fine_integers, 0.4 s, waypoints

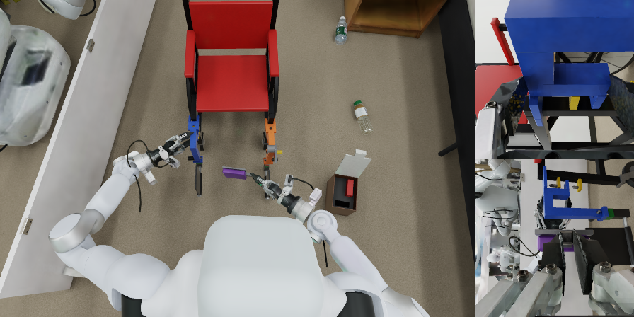R 388 -14 348, 58 80 -16, -3 -17 -98, 11. L 550 219 306, 56 -83 1, 1 0 -100, 68. Camera 45 21 1440, 35 2 -94, 6 -100 0
38763,-1373,34827,-16899,4819,-5154,1093,54966,21894,30566,-5684,18760,-18825,6804

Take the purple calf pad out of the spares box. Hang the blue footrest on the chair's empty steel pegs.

38739,-1381,34799,-16916,4830,-5153,0,54995,21741,29154,-5704,18785,-18822,2654
